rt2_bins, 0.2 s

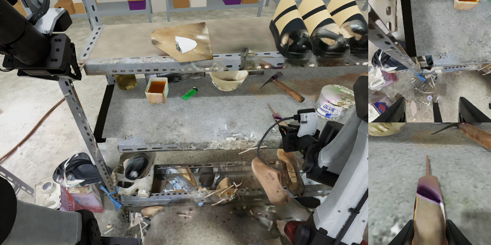R 397 -303 10, 92 21 -33, 22 -98 -2, 28. L 270 276 307, 47 0 -88, 1 -100 0, 47. Camera -90 1 558, 67 6 -74, 5 -100 -3

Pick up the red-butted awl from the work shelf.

0 128 127 130 126 128 128 255 128 128 128 128 128 128 135
